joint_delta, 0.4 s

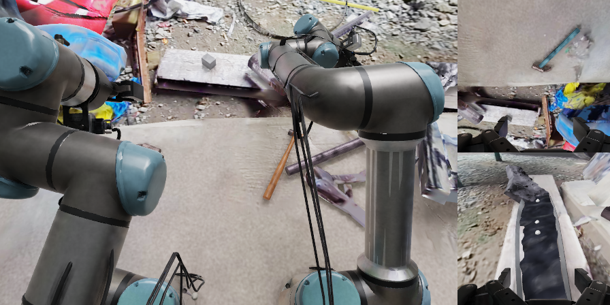R joints -87 -140 -74 -71 43 -70, 715 -471 20, -14 -74 -66, -98 18 0, 87. L joints 72 -126 113 -103 -82 -16, 375 233 408, 46 0 -89, 0 100 1, 88. Camera -26 13 942, 45 -1 -89, -4 -100 -1

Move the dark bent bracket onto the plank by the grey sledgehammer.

R489571528432537471501
